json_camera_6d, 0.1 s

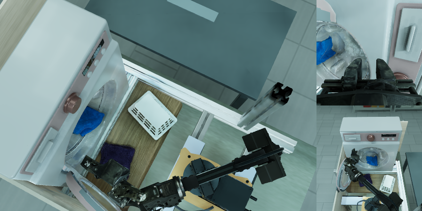R -153 126 760, -77 -39 51, -36 -40 -84, 23. Camera 1147, 0 -25 -97
{"arm": {"position": [-0.153, 0.126, 0.760], "rotation": [-0.529, 0.833, -0.164, -0.365, -0.398, -0.842], "gripper": 0.023}}

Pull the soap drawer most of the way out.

{"arm": {"position": [-0.179, 0.121, 0.727], "rotation": [-0.473, 0.860, -0.191, -0.211, -0.321, -0.923], "gripper": 0.024}}
